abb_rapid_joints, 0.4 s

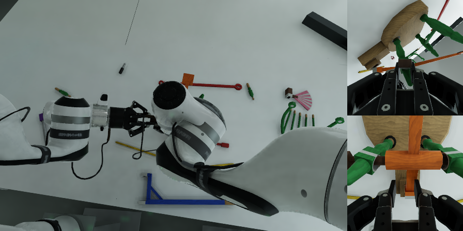R joints 37 11 12 -120 -15 135 65, 392 36 93, 13 -2 -99, -7 -100 1, 31. L joints -4 -1 -14 -150 -104 123 11, 434 122 104, 24 -89 -38, 78 -5 62, 22. Camera 140 8 756, 45 5 -89, 14 -99 1
T_ROB_R: MoveAbsJ [37.3,10.8,12.2,-120.5,-14.5,135.2,64.6], vmax, fine, tool0;
T_ROB_R: g_MoveTo 30.6;
T_ROB_L: MoveAbsJ [-3.7,-0.5,-14.0,-150.1,-103.6,123.1,10.6], vmax, fine, tool0;
T_ROB_L: g_MoveTo 21.9;

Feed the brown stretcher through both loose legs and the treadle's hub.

T_ROB_R: g_MoveTo 31.0;
T_ROB_L: MoveAbsJ [-4.2,-0.7,-15.2,-150.0,-105.1,124.6,10.6], vmax, fine, tool0;
T_ROB_L: g_MoveTo 0.3;
